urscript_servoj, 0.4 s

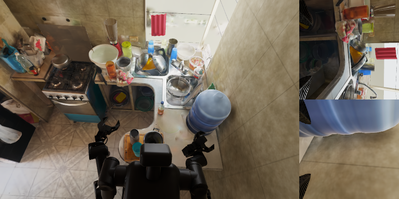R joints 27 -13 -7 -152 -41 35 -81, 323 -440 232, 49 -80 -34, -85 -52 0, 95. L joints 14 7 26 -127 6 35 -37, 486 333 171, 93 -26 -27, -27 -96 1, 95. Camera -103 27 1383, 55 1 -84, 5 -100 2
servoj([0.4663, -0.2313, -0.1191, -2.6553, -0.7180, 0.6104, -1.4203]) # right
rq_move(0) # right
servoj([0.2509, 0.1298, 0.4611, -2.2188, 0.1084, 0.6103, -0.6482]) # left
rq_move(0) # left

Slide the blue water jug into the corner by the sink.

halt
